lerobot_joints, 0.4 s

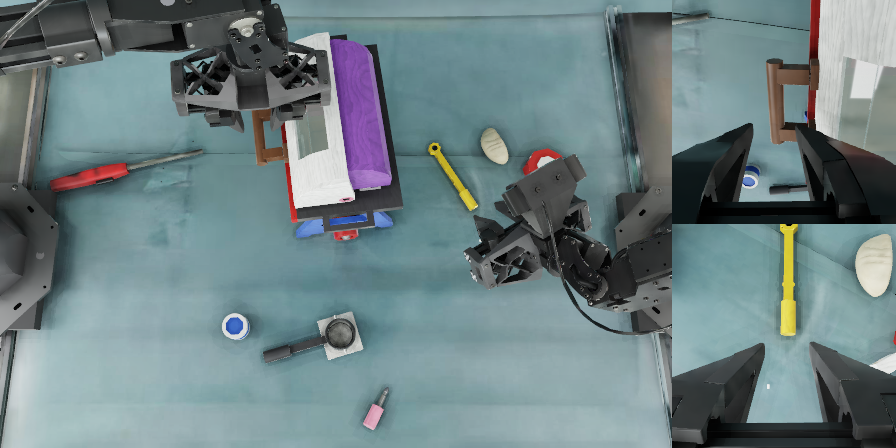R joints 19 -2 60 111 -46 -46, 55 -200 50, 58 35 -73, 51 -86 -1, 29. L joints 17 10 -2 1 83 -79, 125 91 186, 1 6 -100, 12 -99 -6, 28. Camera -155 2 783, 26 0 -97, 1 -100 0
{"right_j1.pos": 18.7, "right_j2.pos": -2.4, "right_j3.pos": 60.2, "right_j4.pos": 110.8, "right_j5.pos": -45.7, "right_j6.pos": -46.3, "right_grip.pos": 45, "left_j1.pos": 17.4, "left_j2.pos": 10.0, "left_j3.pos": -1.5, "left_j4.pos": 0.5, "left_j5.pos": 83.2, "left_j6.pos": -79.4, "left_grip.pos": 44}

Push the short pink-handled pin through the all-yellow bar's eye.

{"right_j1.pos": 15.0, "right_j2.pos": 1.7, "right_j3.pos": 60.1, "right_j4.pos": 104.0, "right_j5.pos": -42.8, "right_j6.pos": -41.3, "right_grip.pos": 46, "left_j1.pos": 17.4, "left_j2.pos": 10.0, "left_j3.pos": -1.5, "left_j4.pos": 0.5, "left_j5.pos": 83.2, "left_j6.pos": -79.4, "left_grip.pos": 46}
